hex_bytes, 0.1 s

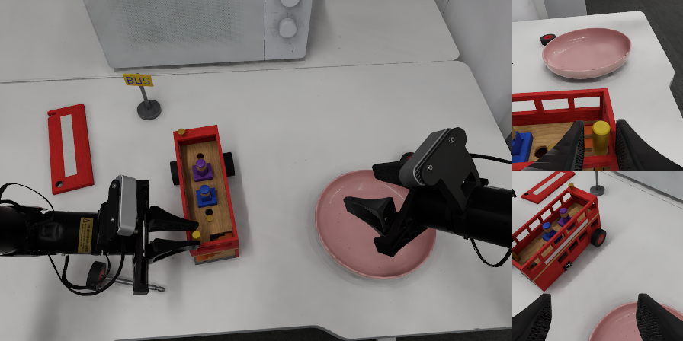R 145 465 267, -64 56 53, 66 6 75, 61. L -97 573 249, 93 35 14, 11 10 -99, 22. Camera 693, 0 85 53, 100 0 0

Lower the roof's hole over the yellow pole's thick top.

80080080080080080064E8298097F0800800800BC0
